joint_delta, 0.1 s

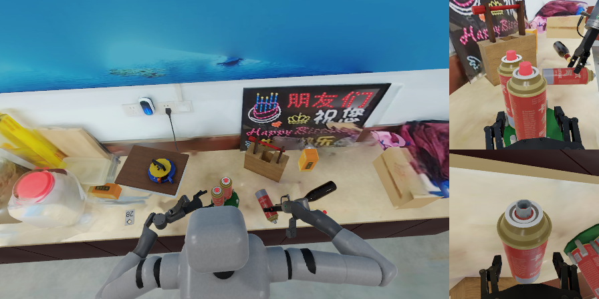R joints -29 74 1 -123 -89 -44 13, 313 -257 62, 33 35 -88, -30 92 26, 72. L joints 14 46 18 -109 -33 -7 -37, 354 67 140, 44 -89 -10, -90 -44 -1, 71. Camera -85 -13 1249, 55 -1 -83, -5 -100 -2

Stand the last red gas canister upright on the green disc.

R598470397526476492509500 L500500500500500500500501
